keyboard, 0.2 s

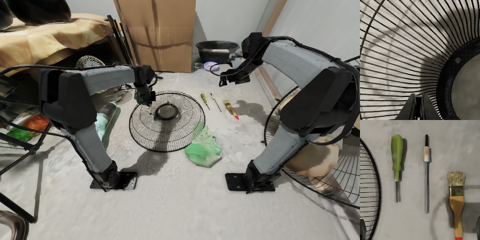R 273 324 522, -11 85 51, 98 0 20, 98. L -196 436 472, -5 96 27, 99 1 14, 6. Camera 548, -1 78 62, 100 1 0

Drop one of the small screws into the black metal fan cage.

L> d24 f4 s3 k2 e5 x5
